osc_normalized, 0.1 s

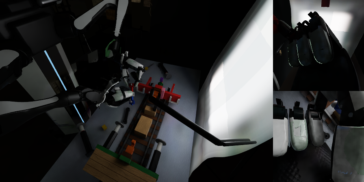R 378 67 168, 95 29 -7, 19 -42 89, 20, tips 39 92 67, 40 46 71, 23 74 8, 39 72 -5, 53 72 -17. L 361 111 197, 36 -92 -17, 93 34 15, 22, tips 28 -97 73, 31 -48 73, 20 -74 9, 32 -73 -5, 47 -73 -20. Camera 619 -317 679, -32 60 -73, 88 47 0

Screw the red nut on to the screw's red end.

[-0.002, 0.002, 0.002, 0.020, -0.021, -0.015, 1.00, 0.000, 0.000, 0.000, 0.000, 0.000, 0.000, 0.000, 0.000, 0.000, 0.000, 0.000, 0.000, 0.000, 0.000, 0.000, 0.010, -0.014, -0.003, -0.011, -0.008, 0.012, 1.00, 0.000, 0.000, 0.000, 0.000, 0.000, 0.000, 0.000, 0.000, 0.000, 0.000, 0.000, 0.000, 0.000, 0.000, 0.000]
